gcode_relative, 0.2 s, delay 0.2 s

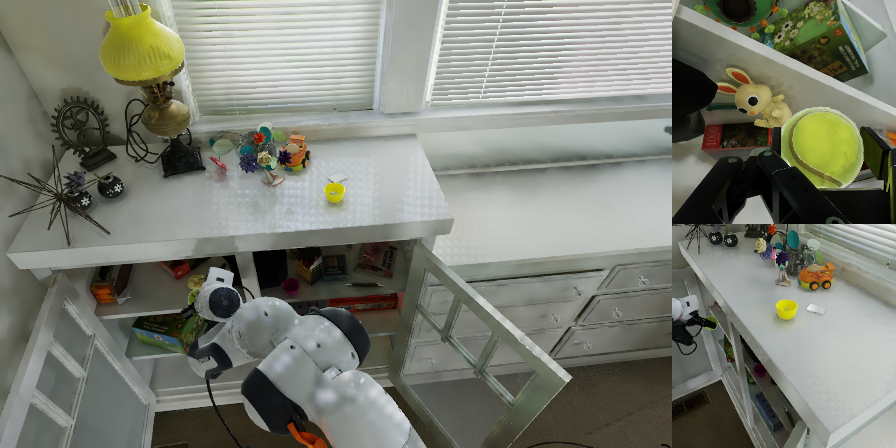R 784 264 -239, 65 19 -74, -28 96 0, 60. Camera -16 192 793, 64 -29 -71, -41 -91 1

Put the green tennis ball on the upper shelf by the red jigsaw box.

G91 G1 X12.9 Y1.6 Z-18.4 A0.3 B-1.3 C0.2 S20.3
